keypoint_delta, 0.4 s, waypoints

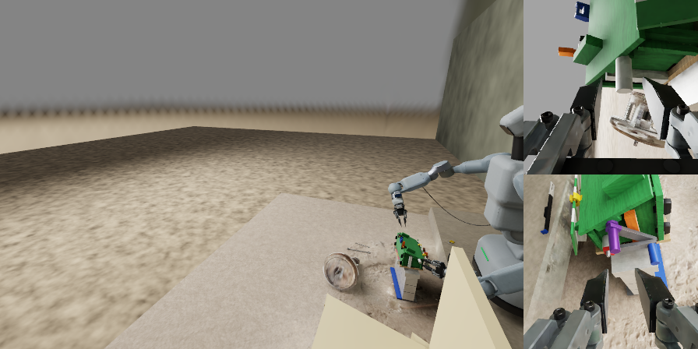R 1024 885 1727, -6 68 -73, -92 25 31, 24. L 950 930 1343, -44 12 89, 17 98 -5, 34. Camera 1219, 0 28 96, 100 0 0

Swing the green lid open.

R500500500496501501504499499 L493503517499495499500504499
